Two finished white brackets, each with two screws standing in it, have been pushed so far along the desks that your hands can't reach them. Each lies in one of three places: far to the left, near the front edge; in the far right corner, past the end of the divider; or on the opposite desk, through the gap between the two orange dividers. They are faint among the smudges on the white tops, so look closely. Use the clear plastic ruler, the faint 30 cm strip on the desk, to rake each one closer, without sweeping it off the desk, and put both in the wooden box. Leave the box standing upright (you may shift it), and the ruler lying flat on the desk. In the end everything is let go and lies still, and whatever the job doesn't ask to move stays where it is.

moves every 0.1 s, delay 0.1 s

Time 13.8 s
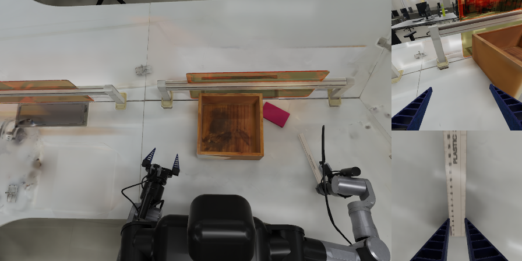C576 R624850261496599515596500528027e613745200 L446814298529521593594510468101e411770174

R476499503515508504490 L517482485503518508485
R477499503516508504490 L516482485503518508488
R477499503516508504490 L517482483503518507481
R478499502516508504490 L517480483504518507487
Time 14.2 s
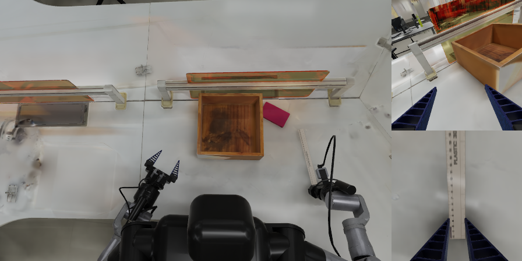C576 R615850263495593538599499516027e608746186 L452807292550522584581522446081e393759179

R479499502516507503490 L518479483504518508480
R480500502516508502490 L519478483503518508486
R480499503516508502490 L521475484503518507491
R480499503516508502490 L522473484504518508500
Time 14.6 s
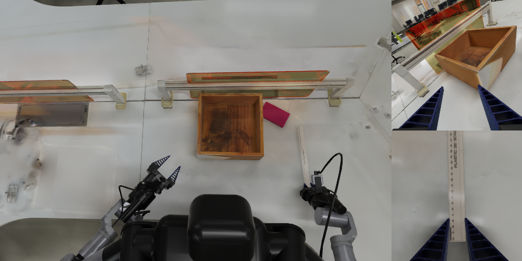C576 R607850265498581559600499505027e598751174 L459799284567525570562533429061e381746187

R489500501509504501490 L514482491503511505500
R489501500509504501490 L516482494502510504500
R487500502513505500490 L521478494502514506500
R488503498509505501490 L518479495503512505500
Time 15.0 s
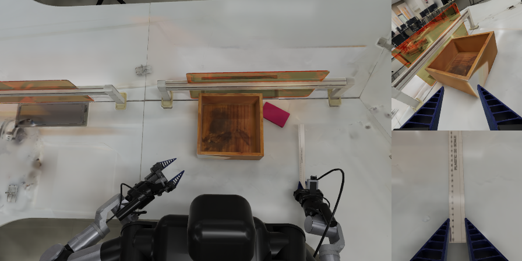C576 R601849267502568573600500497027e589755167 L466790280577529557545540420061e374737195

R489503499510505500490 L512489500502505502500
R486503501514506499490 L511496503500502501500
R482505500516507499490 L512498504
R482507500515506499490 L512500505
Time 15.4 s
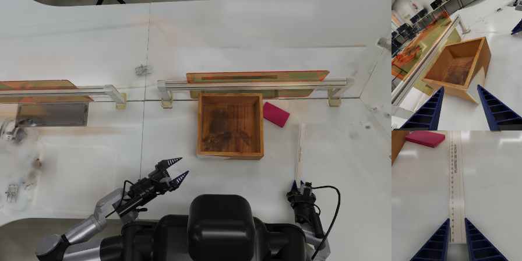C576 R596849268510552585599499488027e581760165 L471788281579530553539543418061e372735202

R482508501515506499490 L511501506
R482509501515506499490 L511501506
R488508499508503499490 L510503507
R495507497 L509504507
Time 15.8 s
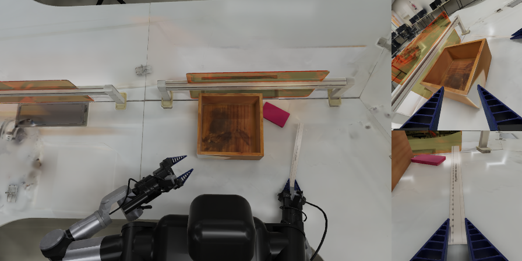C576 R590850270518534592598500481027e576766167 L475788283579530553539542418061e373739205

R499499497 L505503504
R499492498 L502501501
R497480506501495499490
R494470516504489498490
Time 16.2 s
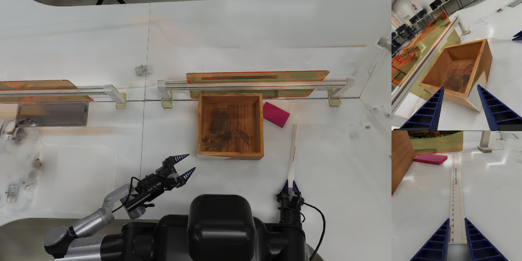C576 R589847270516534593599500484027e577764167 L477789284579530553539542418061e374742207

R492470518504487497490
R489471517503487496490
R488470517503486496490
R491475515503488497490
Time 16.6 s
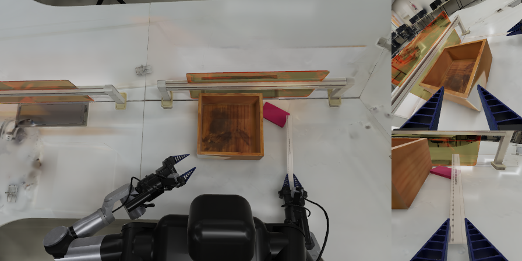C576 R586835277499529596600495502027e587758168 L477789284579530553539542418061e374742207

R489476515503486496490
R485472518504484495490
R489477515504488497490
R487479514503487497490
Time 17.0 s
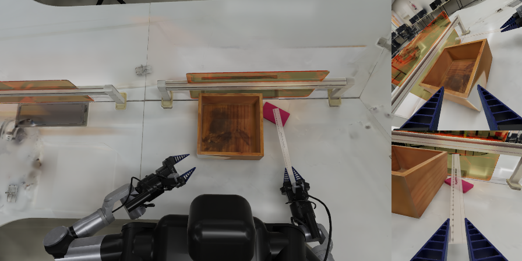C576 R582825283483526595597490520027e598752174 L477789284579530553539542418061e374742207

R484476517503483495490
R489481514503489496490
R488484511503489496490
R483480513503484495490
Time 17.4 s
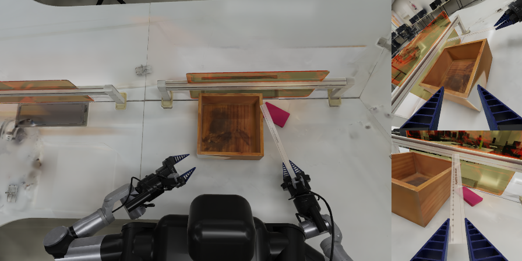C576 R577819288467525591591484537027e606745182 L477789284579530553539542418061e374742207

R480475518504480494490
R479477516503480494490
R480479515503481493490
R480480514503481493490
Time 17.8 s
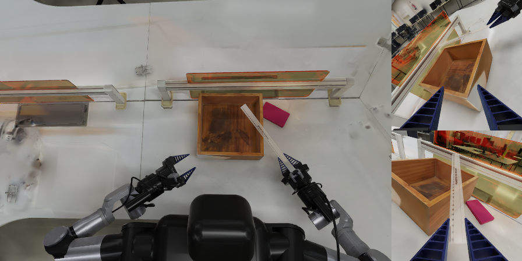C576 R569810294446526580576474560027e614737195 L477789284579530553539542418061e374742207

R479481513503481493490
R481483512503481493490
R480484511503481493490
R481484511503481493490
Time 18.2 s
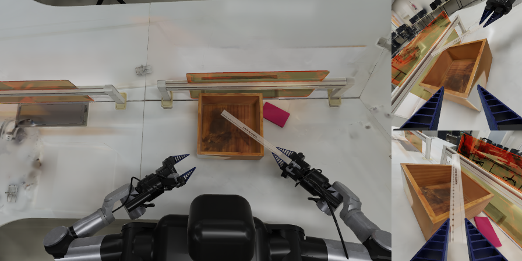C576 R560803299428530563554466577027e618729209 L477789284579530553539542418061e374742207

R481484510503481493490
R482485510503481493490
R481485509502481493490
R482484509503482493490
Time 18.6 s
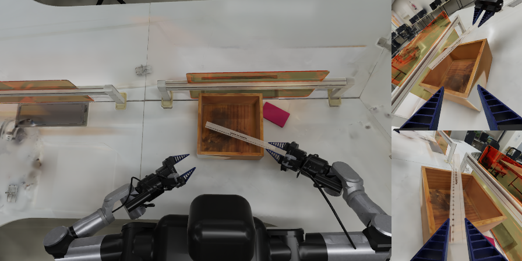C576 R551797302416536542527461588027e618725221 L477789284579530553539542418061e374742207

R482484509503482493490
R482485509503482493490
R482484509503481493490
R483484509503481493490
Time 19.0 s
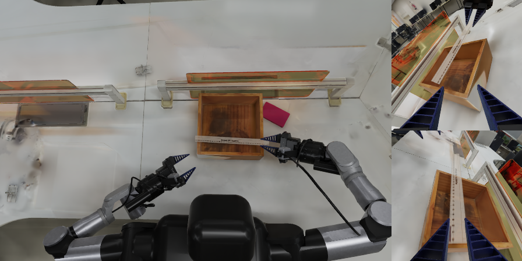C576 R544792304412544519499458591027e615725232 L477789284579530553539542418061e374742207

R485484510503483494490
R487486510502486495490
R490489508502489495490
R495493505501495497490
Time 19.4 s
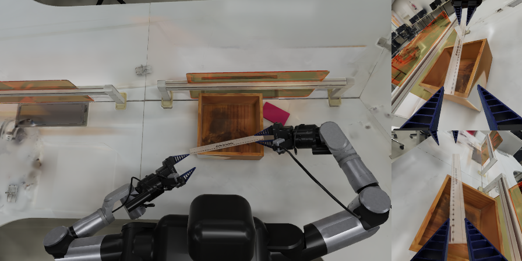C576 R539787307413550503478457587027e611726241 L477789284579530553539542418061e374742207

R497494504501496498490
R497495503501494498490
R496493505501494498490
R497495504501496498490
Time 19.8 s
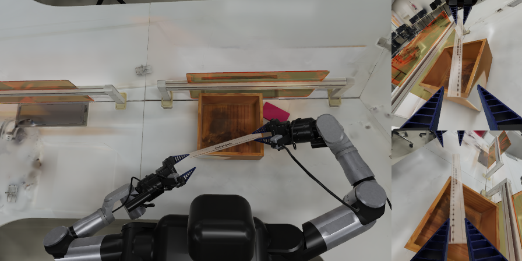C576 R537785308415553496469457585027e609726246 L477789284579530553539542418061e374742207

R497495504501496498490
R497496503501496498490
R497495504501496498490
R498496503500497499490
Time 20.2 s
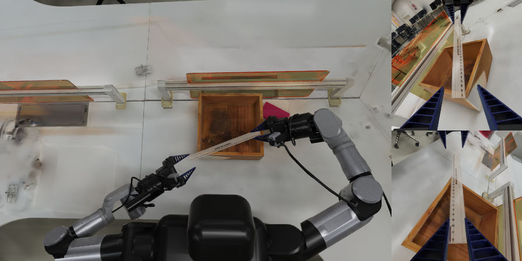C576 R536783309417555492463457583027e606725250 L477789284579530553539542418061e374742207

R499497502
hold
hold
hold
